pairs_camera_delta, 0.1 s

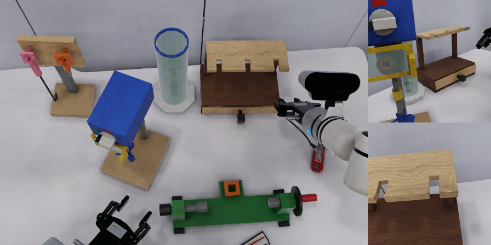R 232 -43 878, -12 -30 95, 99 -1 12, 30. L -97 173 775, 51 -56 66, 83 52 -20, 47. Camera 914, 0 -39 -92

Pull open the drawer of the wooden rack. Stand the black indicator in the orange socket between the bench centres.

R: position x=-26 y=+11 z=+10 rotation rx=-5.2 ry=+2.3 rz=-0.8 grip=-1 | L: position x=+16 y=+13 z=+1 rotation rx=-2.7 ry=-2.2 rz=+5.3 grip=-1
